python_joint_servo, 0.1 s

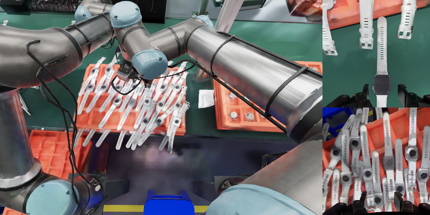R joints 119 -75 98 -112 -90 54, 432 86 164, 0 -1 -100, 43 91 -1, 50. L joints 76 -49 75 -116 -90 1, 742 250 48, 0 0 -100, 27 96 0, 53. Camera 72 -6 755, 39 1 -92, 2 -100 0
right.servo_j([2.073, -1.318, 1.706, -1.953, -1.573, 0.945])
right.gripper.move(0.050)
left.servo_j([1.323, -0.847, 1.306, -2.029, -1.574, 0.021])
left.gripper.move(0.053)

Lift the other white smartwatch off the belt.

left.servo_j([1.322, -0.821, 1.324, -2.070, -1.574, 0.020])
left.gripper.move(0.052)
